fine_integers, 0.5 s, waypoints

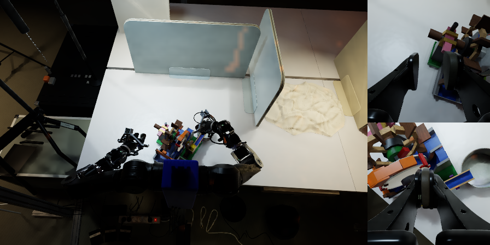R 353 -80 215, 36 54 -76, 51 -80 -33, 0. L 284 218 239, 79 -30 -53, -23 -95 20, 31. Camera -200 -13 1278, 48 1 -88, 4 -100 1
35291,-7951,21470,-25056,-5804,-6940,0,28355,21790,23919,25131,-1596,13392,3140

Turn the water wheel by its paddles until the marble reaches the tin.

40378,1290,20951,-24362,-8658,-4806,0,32052,27110,23918,27432,-322,10952,3095
